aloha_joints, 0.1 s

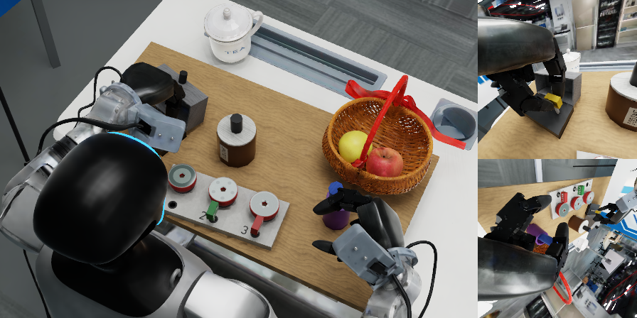R joints -1 -52 0 5 21 -22 31, 248 -163 194, -12 80 -59, 84 40 36, 38, tips 11 62 136, 7 107 128, -39 46 65. L joints -24 36 -16 4 49 13 -21, 357 181 120, 9 -7 -99, -96 27 -10, 11, tips 1 -74 121, 6 -96 122, -41 -44 58. Camera -313 -317 1216, 50 26 -83, 46 -89 0
[-0.421, 0.624, -0.283, 0.078, 0.857, 0.234, -0.365, 0.11, 0.001, -0.074, 0.121, 0.006, -0.096, 0.122, -0.041, -0.044, 0.058, -0.023, -0.910, 0.005, 0.087, 0.373, -0.380, 0.544, 0.40, 0.011, 0.062, 0.136, 0.007, 0.107, 0.128, -0.039, 0.046, 0.065]

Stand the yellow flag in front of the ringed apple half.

[-0.373, 0.698, -0.241, -0.122, 0.814, 0.234, -0.487, 0.00, 0.001, -0.074, 0.121, 0.006, -0.096, 0.122, -0.041, -0.044, 0.058, -0.023, -0.910, 0.005, 0.087, 0.373, -0.380, 0.544, 0.46, 0.011, 0.063, 0.136, 0.007, 0.107, 0.128, -0.039, 0.046, 0.065]
